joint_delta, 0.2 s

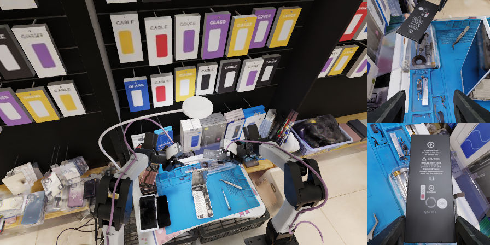R joints -1 96 64 -30 -33 -64, 388 -224 124, 39 54 -74, 90 -39 19, 46. L joints -23 117 86 -25 52 50, 391 0 150, 1 -86 -51, -100 -1 -2, 45. Camera -139 99 1000, 66 -14 -74, -21 -98 0

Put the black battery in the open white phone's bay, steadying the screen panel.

R524425414599568645489 L493453405548550495495
